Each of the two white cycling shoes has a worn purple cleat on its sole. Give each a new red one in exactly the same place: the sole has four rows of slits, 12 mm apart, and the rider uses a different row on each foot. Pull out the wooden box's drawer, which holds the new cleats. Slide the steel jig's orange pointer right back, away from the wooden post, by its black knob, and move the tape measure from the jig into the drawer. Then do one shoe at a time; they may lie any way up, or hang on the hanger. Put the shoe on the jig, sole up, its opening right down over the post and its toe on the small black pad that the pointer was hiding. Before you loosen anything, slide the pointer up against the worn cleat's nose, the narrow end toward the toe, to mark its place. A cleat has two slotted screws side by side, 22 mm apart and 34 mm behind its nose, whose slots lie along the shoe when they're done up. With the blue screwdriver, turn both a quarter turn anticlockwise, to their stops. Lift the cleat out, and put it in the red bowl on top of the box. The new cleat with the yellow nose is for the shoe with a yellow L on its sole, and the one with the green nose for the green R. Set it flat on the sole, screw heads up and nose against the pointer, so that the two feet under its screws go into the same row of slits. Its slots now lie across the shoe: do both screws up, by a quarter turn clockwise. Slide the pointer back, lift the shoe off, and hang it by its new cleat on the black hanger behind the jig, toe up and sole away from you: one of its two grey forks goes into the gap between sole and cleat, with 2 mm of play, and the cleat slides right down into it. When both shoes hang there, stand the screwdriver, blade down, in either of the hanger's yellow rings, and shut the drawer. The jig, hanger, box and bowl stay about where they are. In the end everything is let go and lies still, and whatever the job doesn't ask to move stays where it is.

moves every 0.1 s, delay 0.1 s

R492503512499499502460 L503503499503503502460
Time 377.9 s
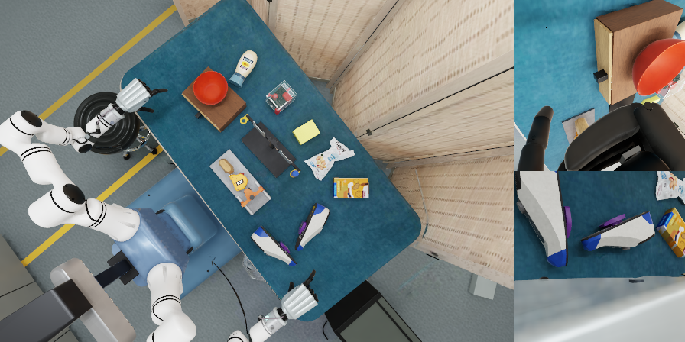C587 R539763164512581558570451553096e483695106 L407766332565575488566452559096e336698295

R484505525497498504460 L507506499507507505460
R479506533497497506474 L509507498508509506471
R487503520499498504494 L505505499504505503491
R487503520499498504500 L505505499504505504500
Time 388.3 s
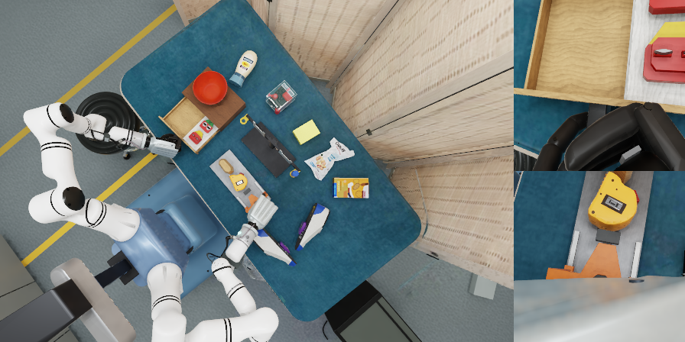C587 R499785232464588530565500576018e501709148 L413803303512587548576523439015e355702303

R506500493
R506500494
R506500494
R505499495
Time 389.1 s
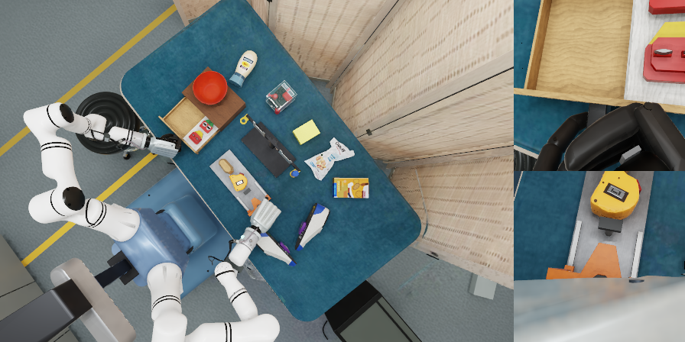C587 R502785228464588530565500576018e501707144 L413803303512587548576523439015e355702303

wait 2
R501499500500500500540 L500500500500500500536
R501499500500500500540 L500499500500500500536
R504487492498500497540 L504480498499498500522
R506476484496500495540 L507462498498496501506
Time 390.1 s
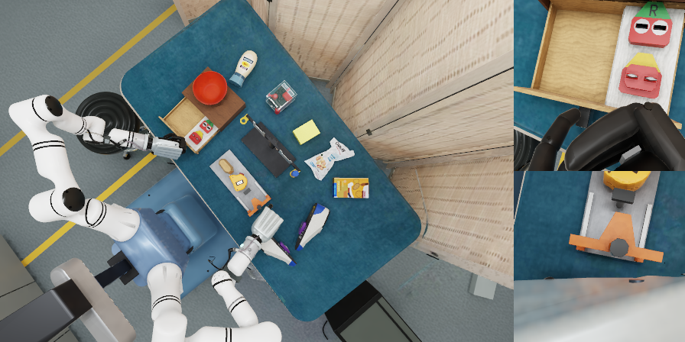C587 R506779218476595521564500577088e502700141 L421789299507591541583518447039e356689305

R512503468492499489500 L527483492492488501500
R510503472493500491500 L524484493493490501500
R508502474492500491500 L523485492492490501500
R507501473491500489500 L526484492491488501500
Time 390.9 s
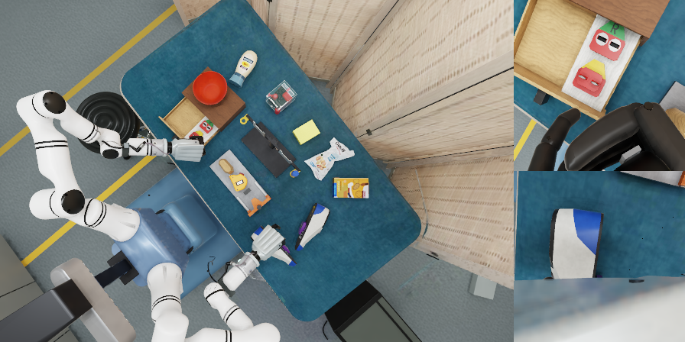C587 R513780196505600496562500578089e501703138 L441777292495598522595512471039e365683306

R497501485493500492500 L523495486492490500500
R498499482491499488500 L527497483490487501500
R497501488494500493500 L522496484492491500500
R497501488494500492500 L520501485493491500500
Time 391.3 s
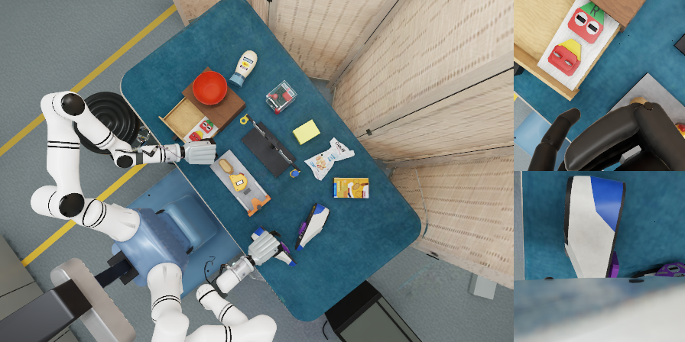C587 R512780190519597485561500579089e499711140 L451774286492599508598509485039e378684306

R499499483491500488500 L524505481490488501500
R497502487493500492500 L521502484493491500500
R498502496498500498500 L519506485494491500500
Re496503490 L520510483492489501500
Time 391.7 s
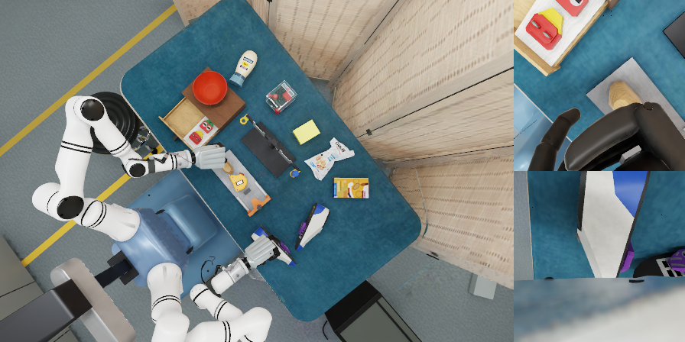C587 R512779185530592476561501579089e497717141 L459775280491600497600509498039e389688303

Re496503488 L520509481492491500500
L515509486494493500500
L512509488495494500500
L510507490496495500500
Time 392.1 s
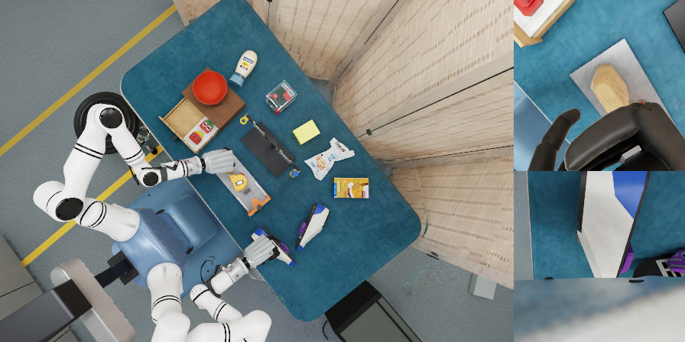C587 R511780185529593476561501579089e496718139 L465779273492599486599510509039e398694300

L508506492497496500500
Re496503491 L506505494498497500500
Re496503490 L506504494498497500500
L506504494498497500500
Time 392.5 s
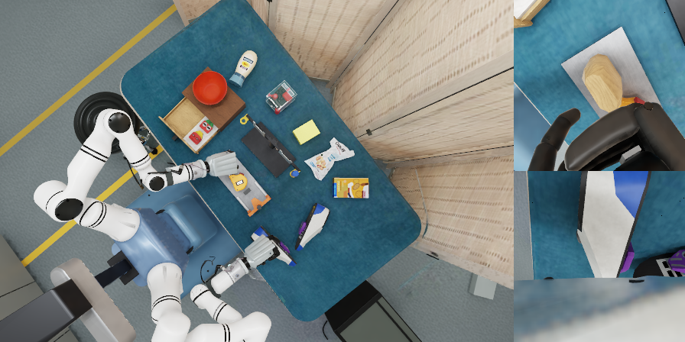C587 R511780185530592476561501579089e495718138 L468781270493598482599510514039e402698297

L506504494498497500500
L505504495497498501500
L504502496
L502501498
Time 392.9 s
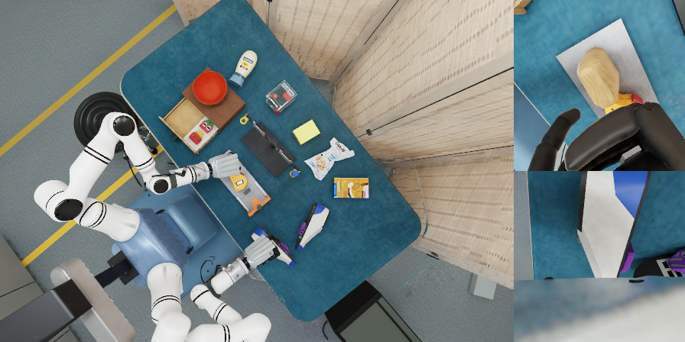C587 R511780185530593476561501579089e495718137 L470783268492598480598511517039e404699296

hold
hold
hold
L509508489496495500540
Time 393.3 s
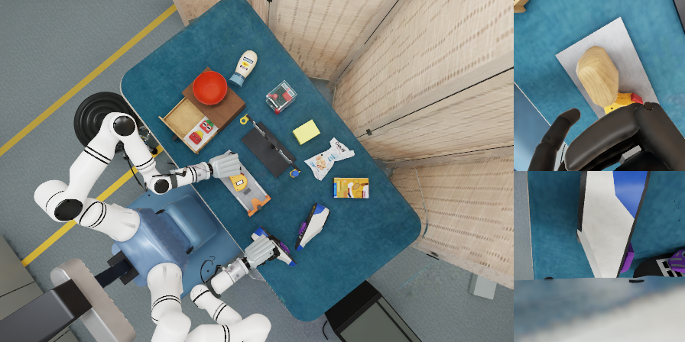C587 R512780185530592476561501579089e495718136 L470783268492598479598511517039e405700295

L518515480493490500540
L517515479493491500522
L517515480493491500505
L517517481493490500500
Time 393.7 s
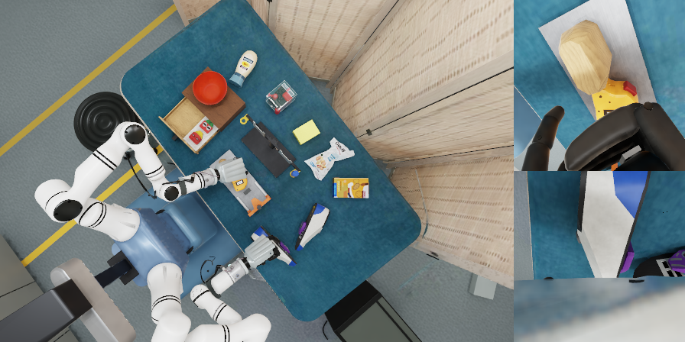C587 R512780185530592476561501579089e495718136 L476788261495595470595513527077e410706289

L515514481494492500500
L509515489496495501500
L505516494498497500500
L503516496
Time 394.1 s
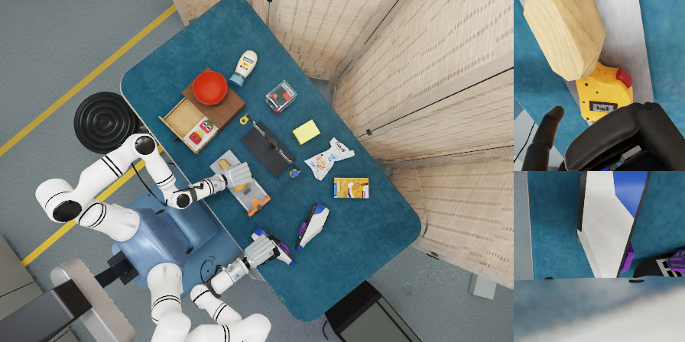C587 R512780185530592476561501579089e495718136 L481794255498593463592516535077e414712283

L501510497
L500508500
L500509501
L499510500
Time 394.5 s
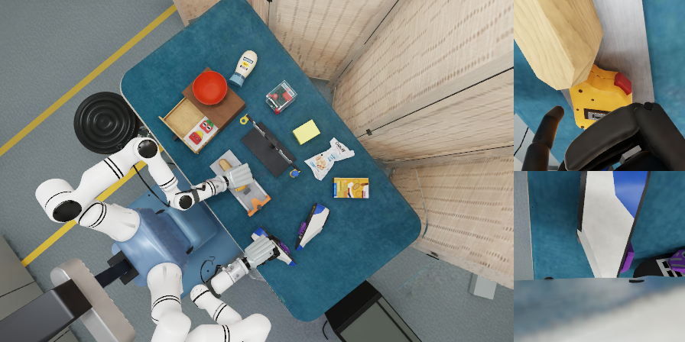C587 R512780185530592476561501579089e495718136 L481799254499593463592516536077e414715280

L500508500
L500508500
L500508501
L499507500e504498498
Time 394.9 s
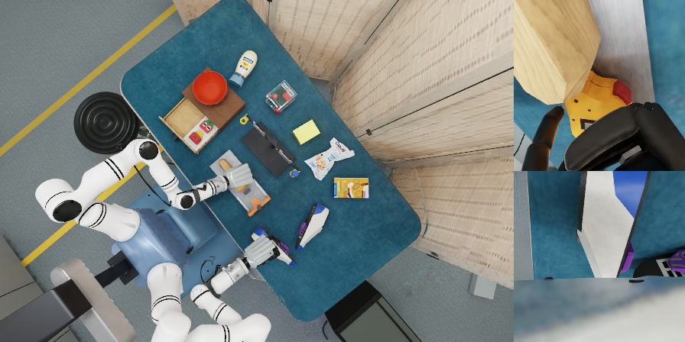C587 R512780185530592476561501579089e495718136 L481802254499593463592516536077e414717279

L499503500e504496499
hold
hold
hold
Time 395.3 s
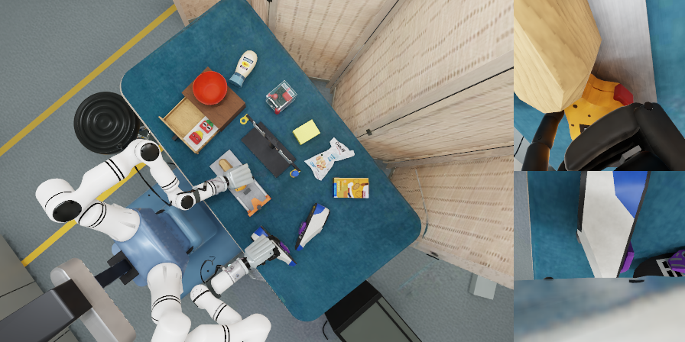C587 R512780185530592476561501579089e495718136 L481803254499593463592516536077e415717279

hold
L500500501499500501460
L500500500499500501460
L501500500500500500460
L501500500500500500460
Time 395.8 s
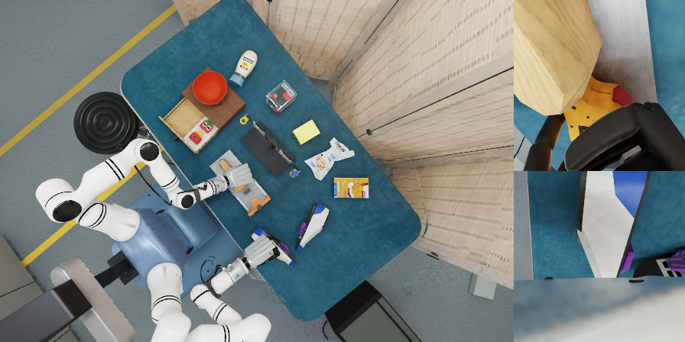C587 R512780185530592476561501579089e495718136 L481803255498593462592517536066e415716279

L501500500500500500460
L500481500500499500490
L500461500
L501447499497493500490
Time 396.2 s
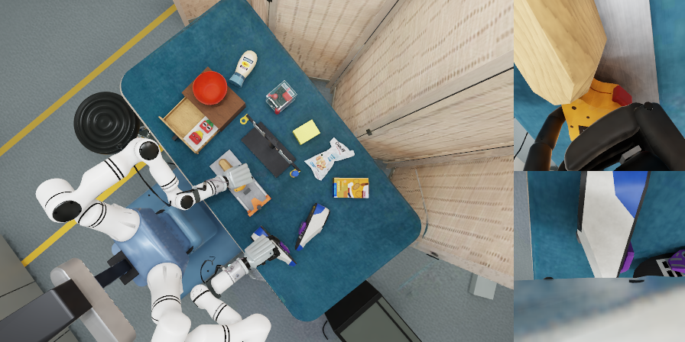C587 R512780185530592476561501579089e495718136 L480799254497593462592517536066e416713280

L499445498494487502490
L496448498493484503490
L494450501493484503490
L487465510495485503490
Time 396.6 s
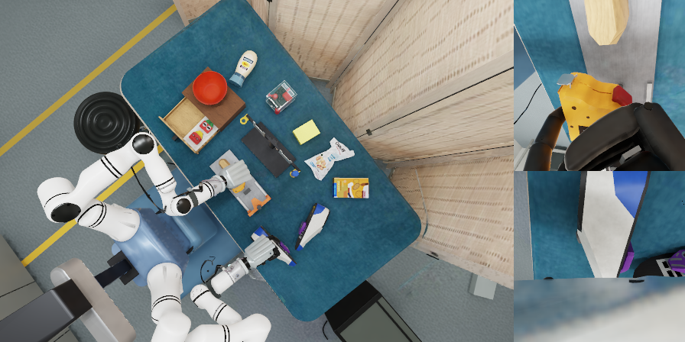C587 R512780185530592476561501579089e495718136 L479778254502589455583523550066e419703282

L482477517497485502490
L477493524500487501490
L477502527501490500490
L478507527502492501490
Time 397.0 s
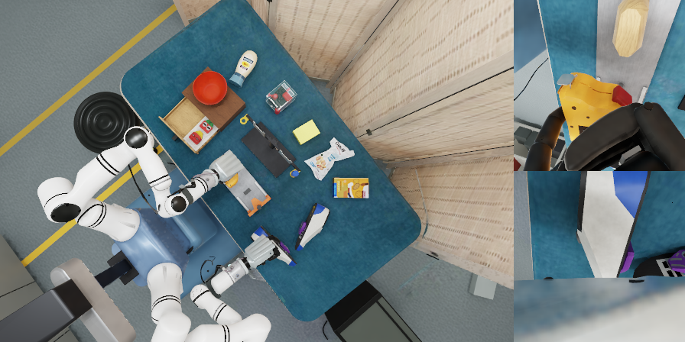C587 R512780185530592476561501579089e495718136 L472770261509588453571527565066e417698285

L479508527502492501490
L478508527502492500490
L476509529502492500490
L486506518501495500490
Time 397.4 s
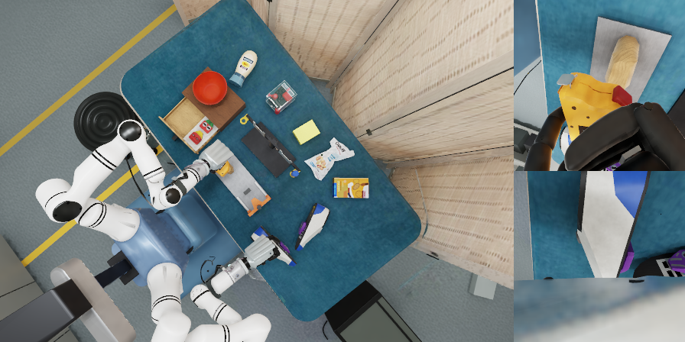C587 R512780185530592476561501579089e495718136 L464774272514589456563526573066e411701290

L486506518501495500490
L482507523502494499490
L476510530503492501490
L486506518501495501490
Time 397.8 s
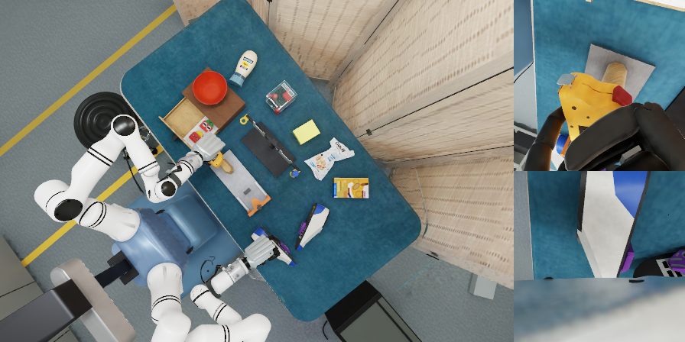C587 R512780185530592476561501579089e495718136 L457777281518590460557524579066e405702294

L486506517501495500490
L481508523501493499490
L475510529502492501490
L485505518502495501490
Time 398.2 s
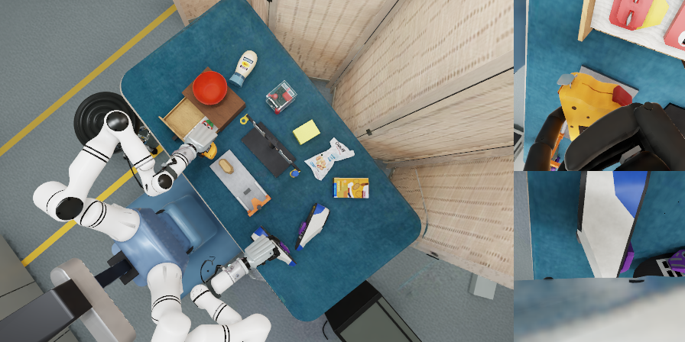C587 R512780185530592476561501579089e495718136 L450780290521590463549523584066e399704297

L487506517501495500490
L483508523501493499490
L475510529502491500490
L485506519502495500490
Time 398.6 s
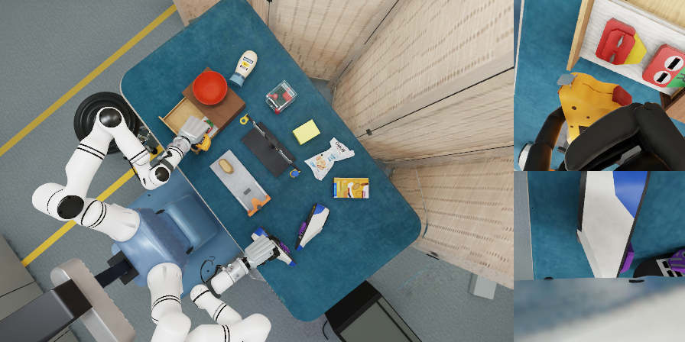C587 R512780185530592476561501579089e495718136 L443783298525591466541522588066e393704300

L485506518502495501490
L482508523501493500490
L476510530502491501490
L485506519502495500490
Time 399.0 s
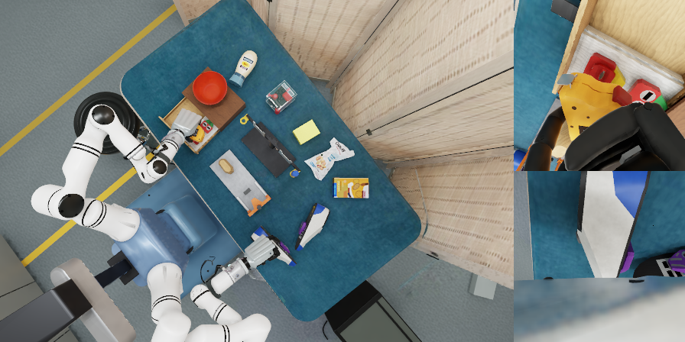C587 R512780185530592476561501579089e495718136 L436786306527592470533520592066e387705302

L486505518501495500490
L482508523501493500490
L476509530502491500490
L485506518502495500490
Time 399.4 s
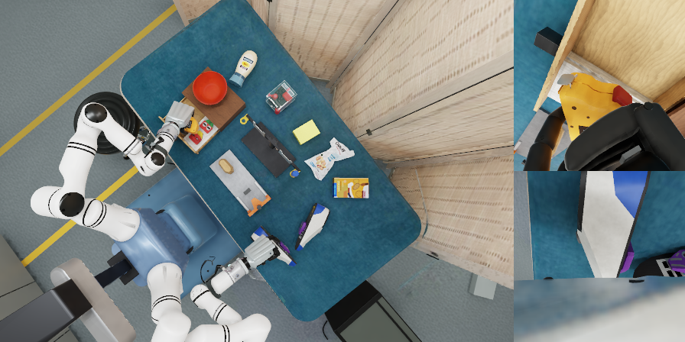C587 R512780185530592476561501579089e495718136 L430789315530592474525518595066e381705303

L485507518502495500490
L484509521501494500490
L480510523501493501490
L488506514501496500490
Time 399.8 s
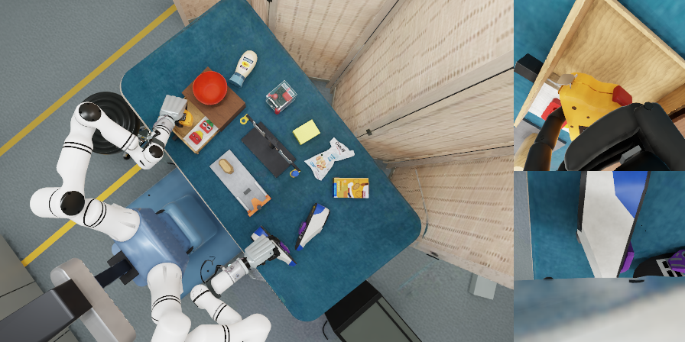C587 R512780185530592476561501579089e495718136 L424792323532592479517517597066e377706304

L494510506
L498513504
L498515502
L498508501
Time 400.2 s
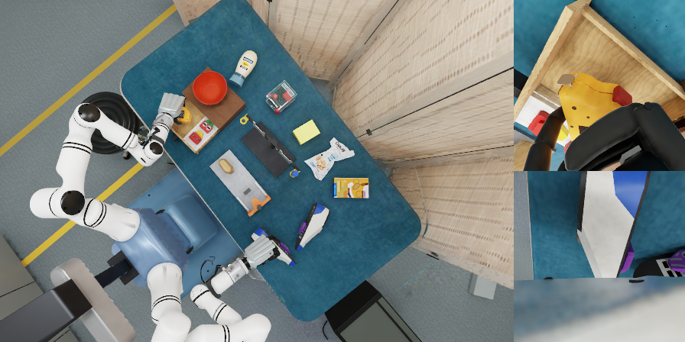C587 R512780185530592476561501579089e495718136 L421796326532592480515516598066e375708303

L498507500
L499507501
L499509500
L500508501
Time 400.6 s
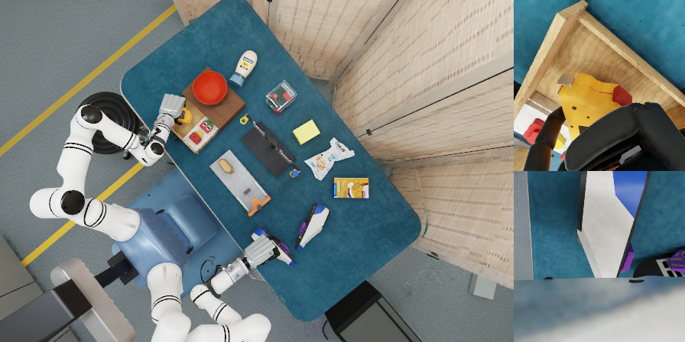C587 R512780185530592476561501579089e495718136 L421799326532592480515516598066e375710302

L499508500
L499508501
L499505500
hold
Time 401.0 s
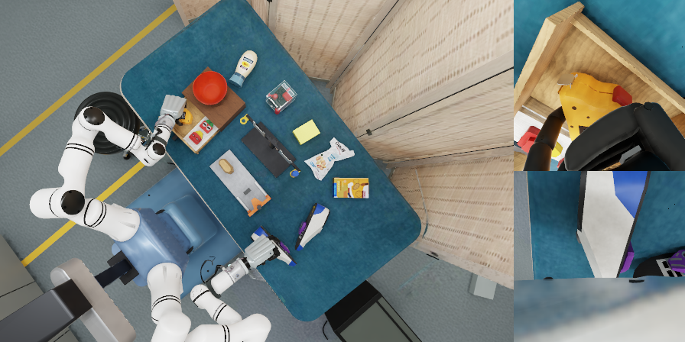C587 R512780185530592476561501579089e495718136 L421802326532592480515516598066e376712302

hold
hold
hold
L499500501500499500514
L499500501500499500514
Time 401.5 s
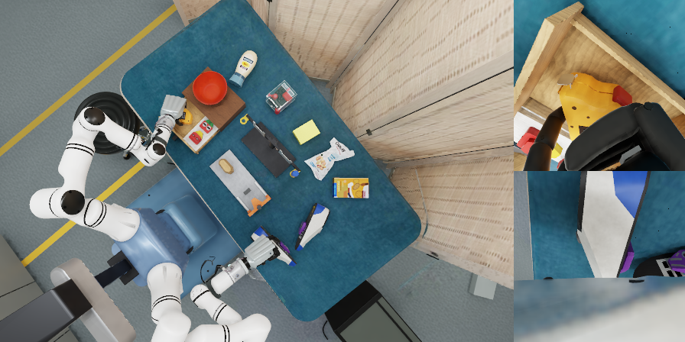C587 R512780185530592476561501579089e495718136 L421802326532592480515516598066e376712302

R498512501 L501485499500500500512
R496524502 L503470497499500500500
R494530503 L505463496
R496525502 L511468490496500498500
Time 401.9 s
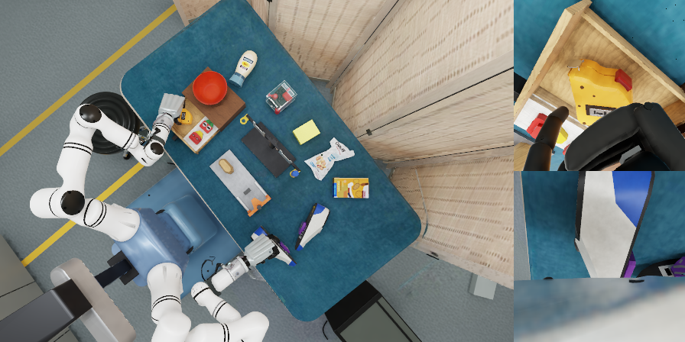C587 R511785185530592476561501579089e493721137 L421795326532593480514516598067e375707303

R498520501 L516473483493501496500
R499518500 L519473481492501495500
R499511500 L512483488495501497500
R499510500 L512483488495501498500
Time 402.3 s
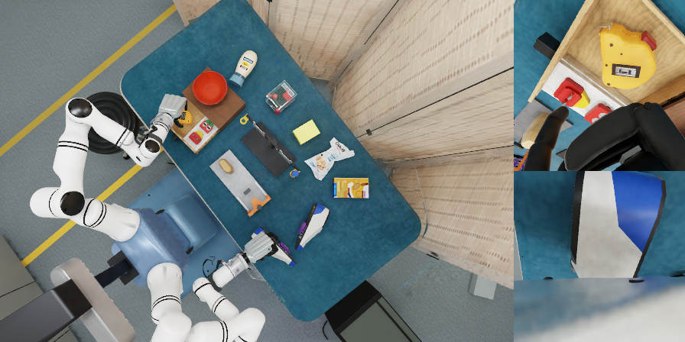C587 R511793185530592476561501579089e491725138 L427784320536589472516523596067e375699305

R500512500 L514480482492501498500
R500514499 L521474480492501495500
R500509499 L513483486495501497500
R500510500 L513483486494501497500
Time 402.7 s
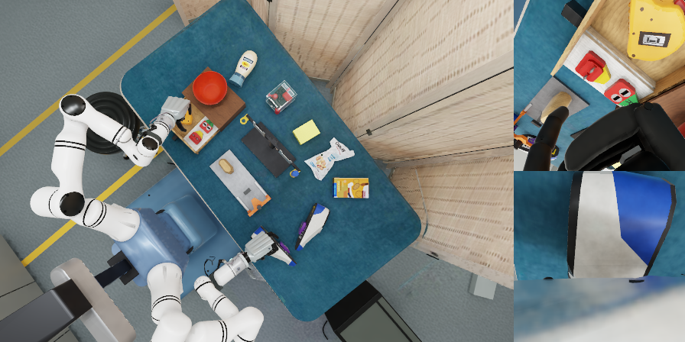C587 R511797185530592476561501579089e489727138 L433776314539585464518531593067e376694306

R500512500 L515479483492501497500
R500514499 L521473480492502495500
R499510499 L513483486495501497500
R498504500 L513483486495501497500
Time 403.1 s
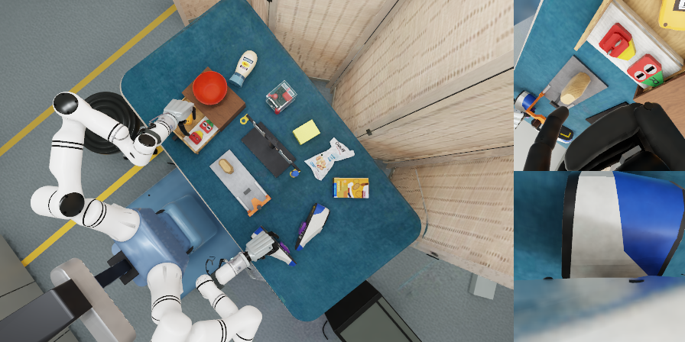C587 R512801184530592476561501579089e488728138 L438768308542579456520539590067e377688306

R498501501 L515479482493501497500
L520473480492501496500
L513483487495501497500
L513483487495501497500
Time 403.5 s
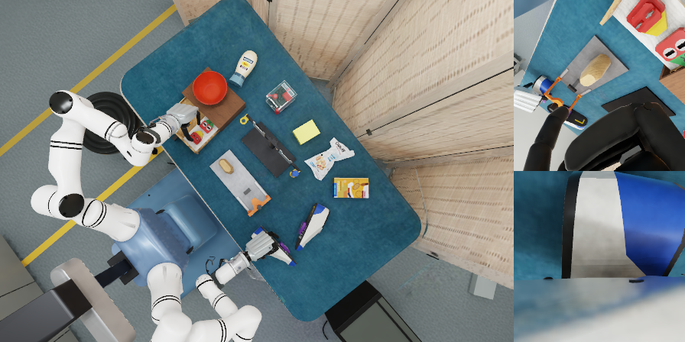C587 R512802184530592476561501579089e488729138 L444760301545573449523546586067e379684306

L515479483493501497500
L521473480492501496500
L513483487494501497500
L513482487494501497500
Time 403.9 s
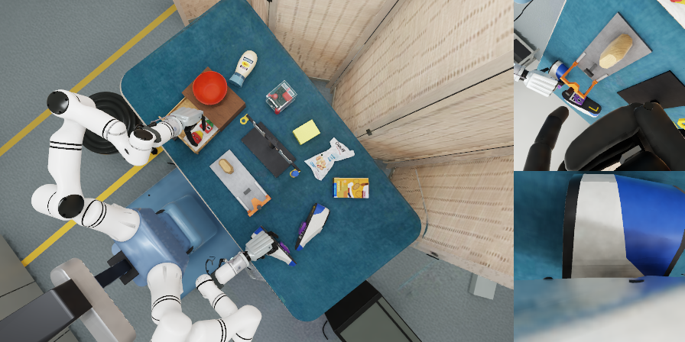C587 R512802185530592476561501579089e488729138 L450752295547567442526552581067e380681305

L515478483493500497500
L520473480492501495500
L512483487495501497500
L513483487495500497500
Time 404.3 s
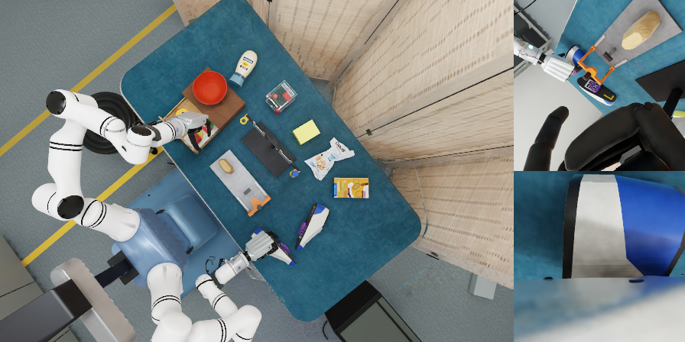C587 R511802185530592476561501579090e488729138 L455744289549559436529558576067e382678304

L516478482493501497500
L518474481492502496500
L512482487495501497500
L510486489496500498500
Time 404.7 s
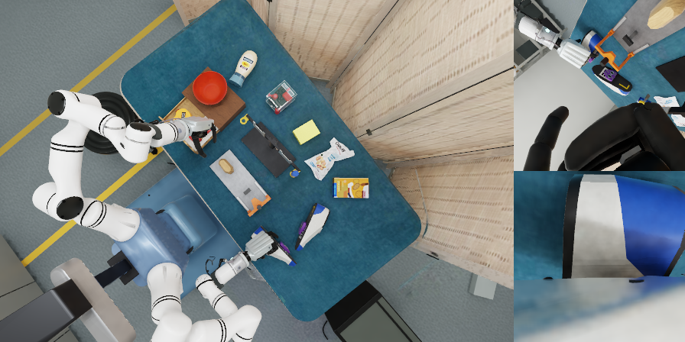C587 R511802185530592476561501579090e488729138 L461736283551551431532563570067e385676303

L510486489495500498500
L510486489496501497500
L508489491497501498500
L506491492497501499500
